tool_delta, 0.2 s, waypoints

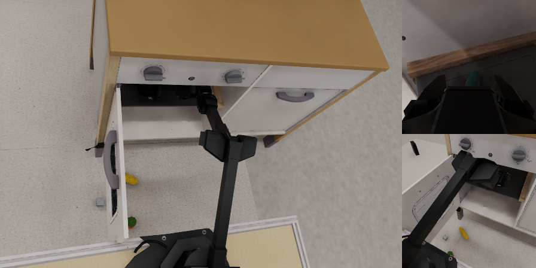R 102 755 489, -90 38 20, 21 0 98, 55. Camera 1112, 31 86 40, 94 -34 0

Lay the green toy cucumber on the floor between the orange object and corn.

R491500510500499500496
